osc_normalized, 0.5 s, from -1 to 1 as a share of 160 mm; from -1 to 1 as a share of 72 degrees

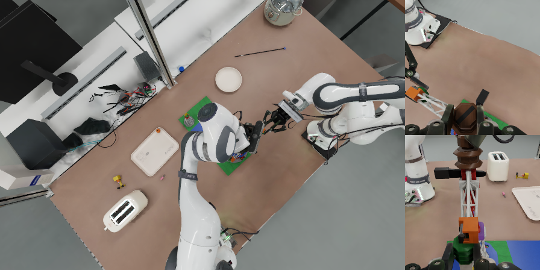R 300 -122 339, 0 87 -49, 100 0 1, 23. L 310 1 439, -55 -31 -77, -49 87 -1, 26. Camera 409 205 1181, 10 -9 -99, -68 -74 0

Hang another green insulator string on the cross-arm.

[0.004, 0.003, -0.050, 0.000, 0.000, 0.000, 1.00, 0.002, -0.003, 0.000, 0.000, 0.000, 0.000, 1.00]
